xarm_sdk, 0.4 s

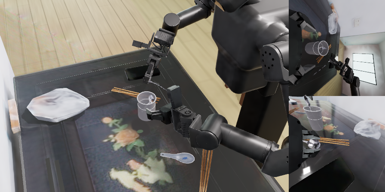R 261 -289 52, 51 36 -78, -40 -70 -59, 35. L 307 -47 127, 22 -93 -31, -97 -23 0, 107. Camera 666 810 1033, -25 -69 -68, -94 34 0
right.set_servo_cartesian([261.4, -288.5, 51.8, -143.1, -12.6, -38.9])
right.set_gripper_position(279)
left.set_servo_cartesian([306.6, -46.7, 127.2, -179.6, -72.2, -77.2])
left.set_gripper_position(850)

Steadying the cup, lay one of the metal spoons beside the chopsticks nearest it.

right.set_servo_cartesian([261.6, -287.4, 33.7, -143.2, -12.0, -38.5])
right.set_gripper_position(383)
left.set_servo_cartesian([306.6, -46.4, 127.2, -179.9, -72.1, -76.9])
left.set_gripper_position(848)
